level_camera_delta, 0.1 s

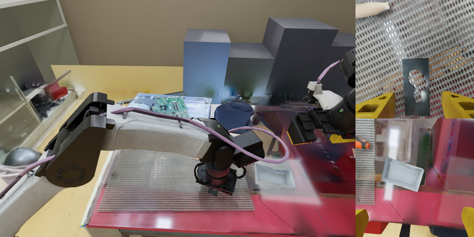R 337 323 338, -3 95 32, 100 1 6, 93. L 113 497 333, 13 94 31, 92 0 -40, 44. Camera 525, 0 61 79, 100 0 0

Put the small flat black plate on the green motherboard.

R500500500500500500501 L497521499500500501499
